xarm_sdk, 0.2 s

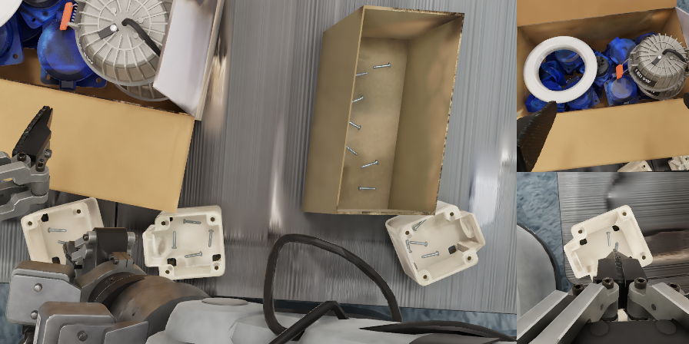R 183 169 76, 11 45 -89, 99 -5 10, 2. L 311 208 250, 57 -9 -81, -14 -99 1, 100. Camera 299 39 724, -5 -5 -100, 11 -99 4
right.set_servo_cartesian([183.2, 169.0, 75.9, 173.7, -26.7, 90.2])
right.set_gripper_position(18)
left.set_servo_cartesian([311.0, 207.8, 249.5, 179.2, -35.5, -7.8])
left.set_gripper_position(850)

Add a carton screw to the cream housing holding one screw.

right.set_servo_cartesian([182.5, 172.3, 70.1, 173.8, -26.8, 90.1])
right.set_gripper_position(0)
